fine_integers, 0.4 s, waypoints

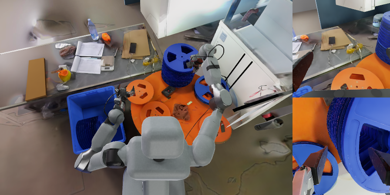R 732 -303 311, 27 10 -96, 91 31 29, 63. L 539 210 370, 95 -15 -26, -15 -99 0, 100. Camera -136 49 1463, 46 1 -89, 1 -100 -1
73235,-30326,31052,17213,23998,3550,6279,53873,21005,36988,24194,-1832,18473,10040

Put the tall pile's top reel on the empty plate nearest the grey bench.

74459,-30541,27824,17161,24014,3498,6194,53873,21005,36988,24194,-1832,18473,10040
